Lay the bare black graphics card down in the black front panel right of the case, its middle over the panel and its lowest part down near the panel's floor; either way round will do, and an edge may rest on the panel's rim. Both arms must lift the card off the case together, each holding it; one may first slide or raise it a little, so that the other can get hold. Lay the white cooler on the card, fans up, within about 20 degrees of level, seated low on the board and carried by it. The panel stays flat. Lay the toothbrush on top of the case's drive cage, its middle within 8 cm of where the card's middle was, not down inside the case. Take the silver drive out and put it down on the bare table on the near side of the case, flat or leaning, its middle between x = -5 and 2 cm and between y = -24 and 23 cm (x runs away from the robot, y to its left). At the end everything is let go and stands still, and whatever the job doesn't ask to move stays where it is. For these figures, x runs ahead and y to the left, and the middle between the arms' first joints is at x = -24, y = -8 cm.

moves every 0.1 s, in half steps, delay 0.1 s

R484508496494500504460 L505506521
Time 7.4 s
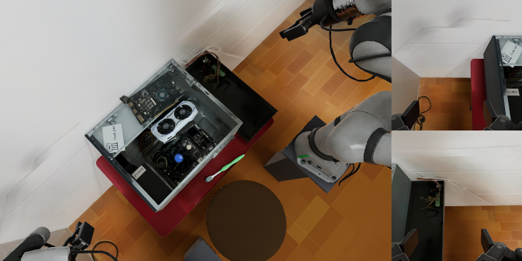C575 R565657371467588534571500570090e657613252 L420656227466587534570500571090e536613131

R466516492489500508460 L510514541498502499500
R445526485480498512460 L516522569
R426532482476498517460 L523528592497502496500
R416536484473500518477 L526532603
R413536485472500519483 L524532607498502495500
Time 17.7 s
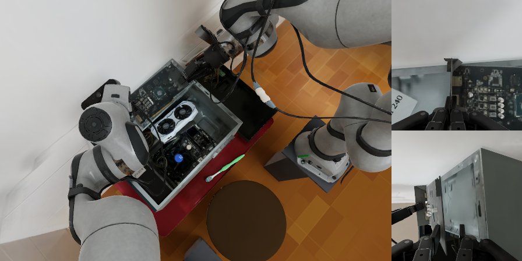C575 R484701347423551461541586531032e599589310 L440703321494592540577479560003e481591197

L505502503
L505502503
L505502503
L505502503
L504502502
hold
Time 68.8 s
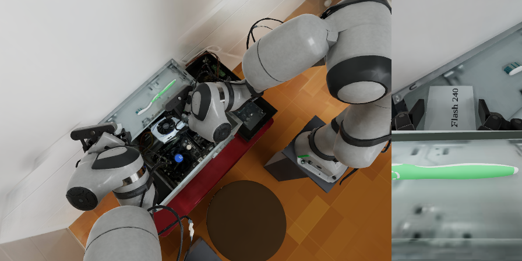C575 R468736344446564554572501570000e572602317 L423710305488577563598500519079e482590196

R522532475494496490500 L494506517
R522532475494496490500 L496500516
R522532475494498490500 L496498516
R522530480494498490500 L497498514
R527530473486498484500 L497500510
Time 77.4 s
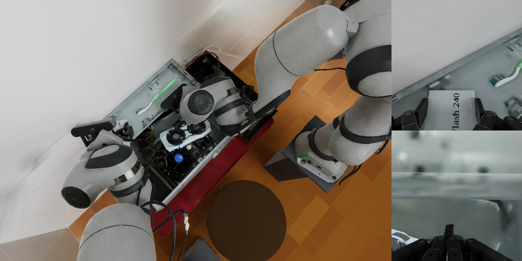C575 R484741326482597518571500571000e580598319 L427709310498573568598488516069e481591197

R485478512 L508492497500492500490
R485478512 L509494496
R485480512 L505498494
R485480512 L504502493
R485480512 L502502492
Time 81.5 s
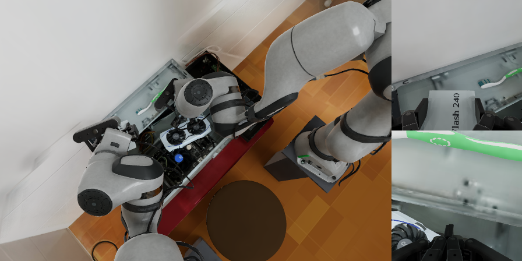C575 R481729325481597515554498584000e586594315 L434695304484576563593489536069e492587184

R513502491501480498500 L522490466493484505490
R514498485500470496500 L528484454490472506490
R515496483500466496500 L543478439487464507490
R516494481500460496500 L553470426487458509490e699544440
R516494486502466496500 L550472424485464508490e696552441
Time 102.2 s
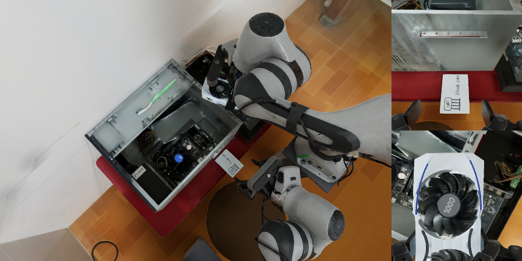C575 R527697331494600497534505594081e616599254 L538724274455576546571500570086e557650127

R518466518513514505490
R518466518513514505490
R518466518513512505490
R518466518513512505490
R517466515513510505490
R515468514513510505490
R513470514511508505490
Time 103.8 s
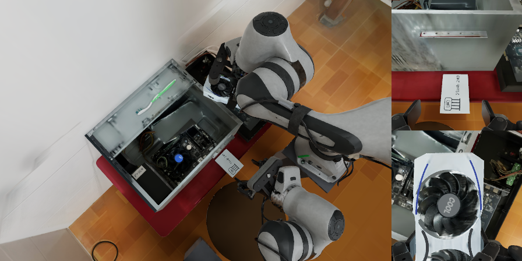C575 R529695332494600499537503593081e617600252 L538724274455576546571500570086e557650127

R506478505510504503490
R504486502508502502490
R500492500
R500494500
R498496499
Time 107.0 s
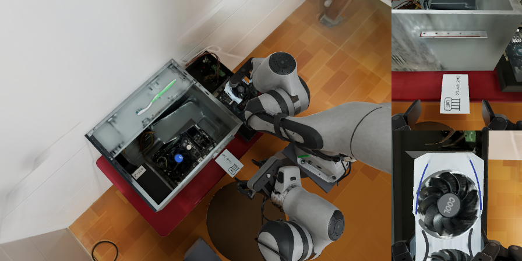C575 R549733343496599512569494572081e606597259 L538724274455576546571500570086e557650127

R480566486490492502490
R480560483492494503490
R477552484492492503490e455478605
R477540484492492503490e465484586
R474534485492492503490
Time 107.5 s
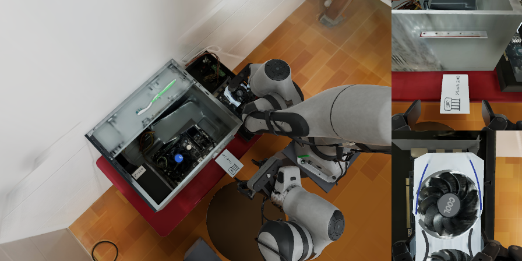C575 R550742343497599511570494571081e598592273 L538724274455576546571500570086e557650127

R469528486494492504490
R467524485495490506490
R465522485495490506490
R464522482493492505490
R464522482493492505490
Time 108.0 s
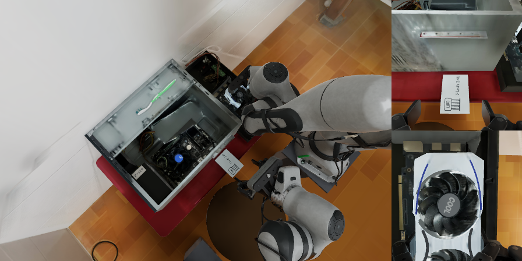C575 R551746343498599511569493572081e594591280 L538724274454576546571500570086e557651127

R463520481493494505490
R461514480494494508490e494494560
R460508477491494509490
R460504477493494510490
R461502476493492510490
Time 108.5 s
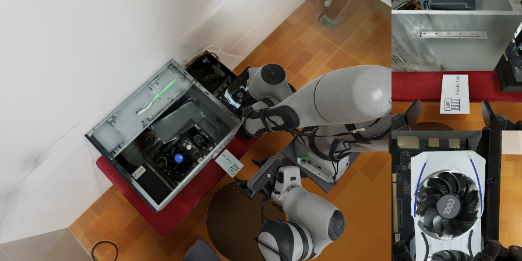C575 R551749344499599511569492572081e592591285 L538724274454576546571500570086e557651127

R461502476493492510490
R461502476493492510490
R461502476493492510490
R461502476493492510490
R461502476493492510490
R464502477492494507490
R472502481492496507490
R481502488494498504490
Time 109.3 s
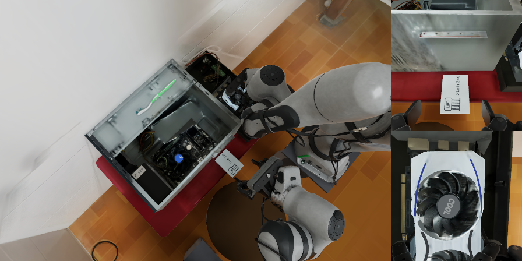C575 R548749342497599510568495573081e592591287 L538724274454576546571500570086e557651127

R489502495
R495502497
R496500498
R497500496
R497500496
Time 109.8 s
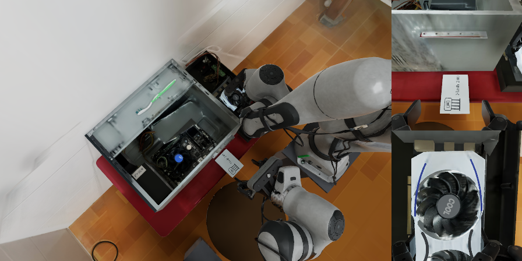C575 R547749341495599509568497573081e592590289 L538724274454576546571500570086e557651127

R497500496
R497500496
R497500496
R497500496
R497500496
R497500496
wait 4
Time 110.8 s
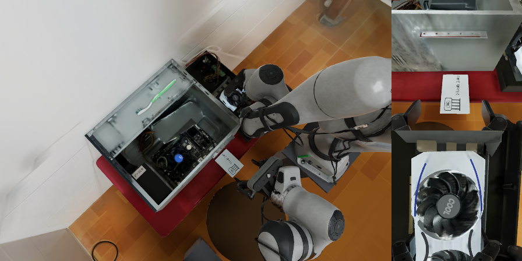C575 R546749341495600508567497574081e593590289 L538724274454576546571500570086e557651127

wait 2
R502500501500500500514
R502500501500500500509
R502500501500500500509
R502502501500500500507
R503502499
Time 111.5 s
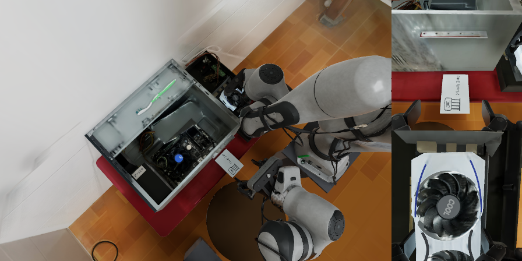C575 R546749341495600508568497574089e593590289 L538724274454576546571500570086e557651127

R504502497
R504502497
R504502497
R504502497
R504502497
R504502497
R504502497
R504502497
R504494497
R505486498
R505472498
R509460500
R510444507505500498500
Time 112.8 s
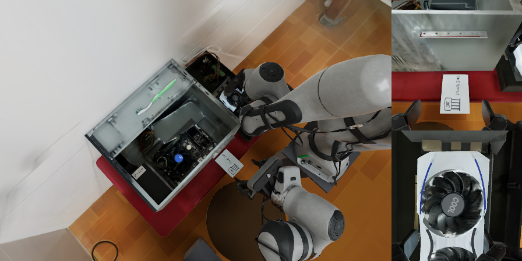C575 R545748339494600505567501574090e595590288 L538724274454576546571500570086e557651127

R509432513510500498500
R504408531514500498500
R501390546514500498500e549556312
R497374559513500500500
R496366570513500502500
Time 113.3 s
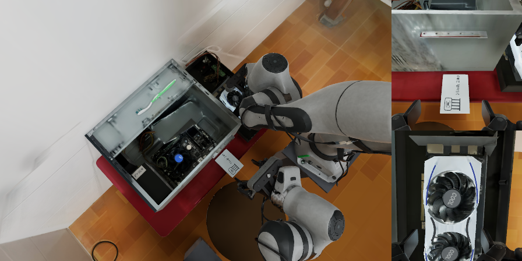C575 R546738340496600502567501574090e601592271 L538724274454576546571500570086e557651127

R497366572513500502500
R500368570511498501500
R500372565509498500500
R500374565507500499500
R502408548505500498500
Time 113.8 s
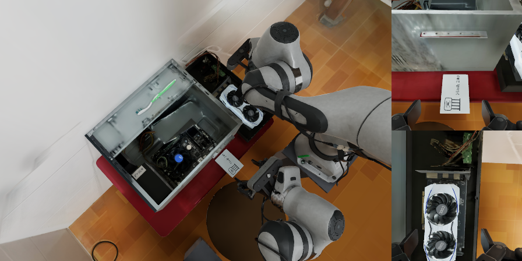C575 R545716351494600506567500574090e606598256 L538724274454576546571500570086e557651127

R504440531
R507468517
R509482509506500496500
R510484507506500496500
R510484507506500496500
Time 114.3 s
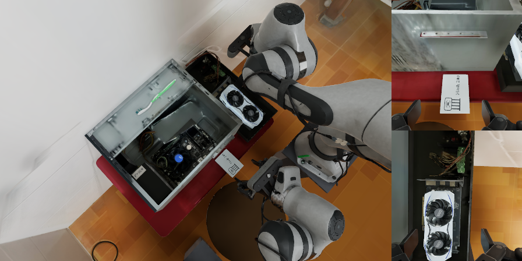C575 R544708355494600506567500574090e605599255 L538724274454576546571500570086e557651127

R510484507506500496500
R510484507506500496500
R508484506506500496500
R508486506
R506488505
R504492505
R504494505
R504496505
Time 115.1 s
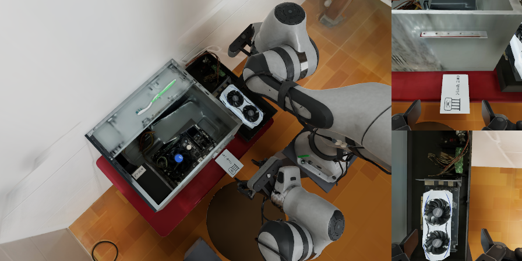C575 R545707355495600507567498574090e605600253 L538724274454576546571500570086e557651127

R504496505
R503496504
R503496504
R503496504
R501496503
R501496503
hold
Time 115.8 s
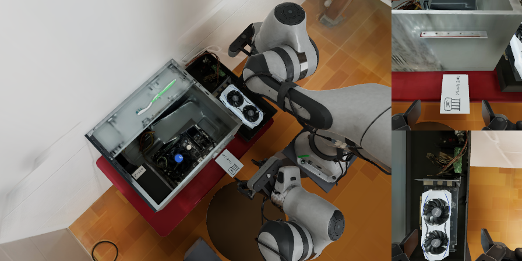C575 R545707356495600508567497574090e605601252 L538724274454576546571500570086e557651127

hold
hold
hold
hold
hold
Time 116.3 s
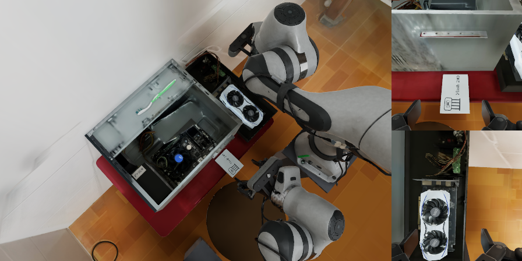C575 R546706356496600509567496574090e604602251 L538724274455576546571500570086e557651127

hold
hold
hold
hold
hold
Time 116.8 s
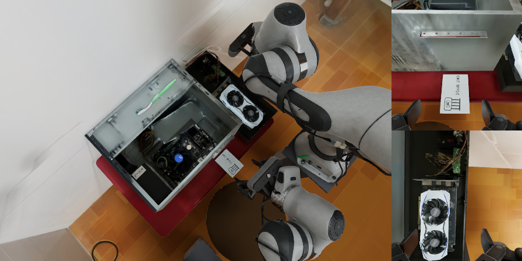C575 R546706356496600509567496574090e604602251 L538724274455576546571500570086e557651127

hold
hold
hold
hold
hold
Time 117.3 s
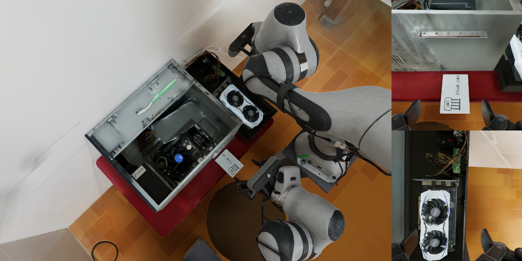C575 R546706356496600509567496574090e604602251 L538724274455576546571500570086e557651127

done
